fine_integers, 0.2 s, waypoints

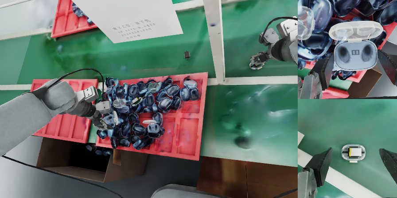R 700 -312 96, 40 23 -89, 50 -87 0, 70. L 400 276 148, -11 2 -99, -87 -48 8, 61. Camera 304 -200 861, 25 38 -89, 11 -93 -36
70034,-31202,9625,-28410,-7619,-6927,7029,39986,27633,14838,26681,-15811,-1615,6131

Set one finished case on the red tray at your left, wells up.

70014,-31173,9632,-28403,-7646,-6906,7040,40072,30926,15338,26704,-15727,-1574,4647
